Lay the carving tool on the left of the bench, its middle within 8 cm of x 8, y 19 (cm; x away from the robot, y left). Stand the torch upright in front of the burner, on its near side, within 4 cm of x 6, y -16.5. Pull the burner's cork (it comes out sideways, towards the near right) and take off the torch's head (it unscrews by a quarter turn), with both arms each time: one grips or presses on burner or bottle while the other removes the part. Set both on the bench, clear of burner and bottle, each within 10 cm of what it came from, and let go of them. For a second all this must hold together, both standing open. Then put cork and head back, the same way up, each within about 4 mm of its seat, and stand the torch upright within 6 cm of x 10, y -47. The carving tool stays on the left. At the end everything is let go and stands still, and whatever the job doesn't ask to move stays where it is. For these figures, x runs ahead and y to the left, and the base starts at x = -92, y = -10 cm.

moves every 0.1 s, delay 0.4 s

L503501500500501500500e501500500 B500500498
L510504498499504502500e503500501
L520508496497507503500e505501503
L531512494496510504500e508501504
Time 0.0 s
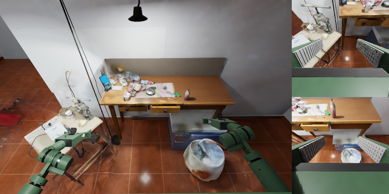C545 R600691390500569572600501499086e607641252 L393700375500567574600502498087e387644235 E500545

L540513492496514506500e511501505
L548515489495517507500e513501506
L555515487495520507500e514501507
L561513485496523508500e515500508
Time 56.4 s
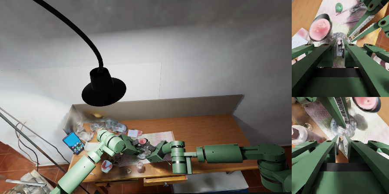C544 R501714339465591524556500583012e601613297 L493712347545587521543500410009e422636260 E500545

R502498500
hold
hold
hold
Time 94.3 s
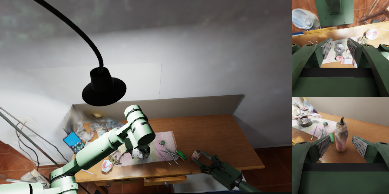C544 R576706337453550573584500554061e637628209 L490675322500600500400500508043e436619281 E500545

R505491493
R505492493
R502497496
hold
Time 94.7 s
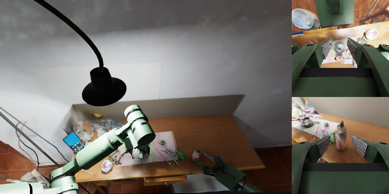C544 R578703334453550573584500554061e639625206 L490675322500600500400500508043e436619281 E500545

hold
hold
hold
hold
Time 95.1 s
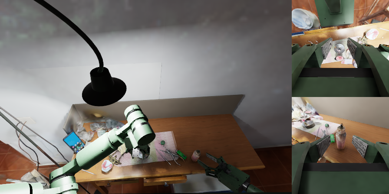C544 R579701332453550573584500554061e641623204 L490675322500600500400500508043e436619281 E500545

hold
hold
hold
hold
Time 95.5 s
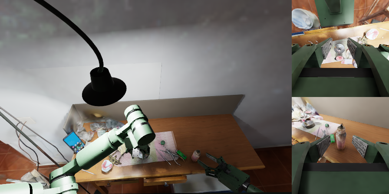C544 R579701332453550573584500554061e641623204 L490675322500600500400500508043e436619281 E500545

hold
hold
hold
hold
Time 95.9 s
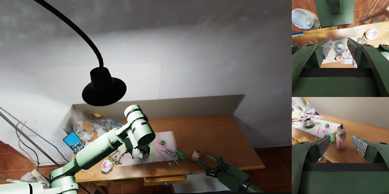C544 R579701332453550573584500554061e641623204 L490675322500600500400500508043e436619281 E500545

done
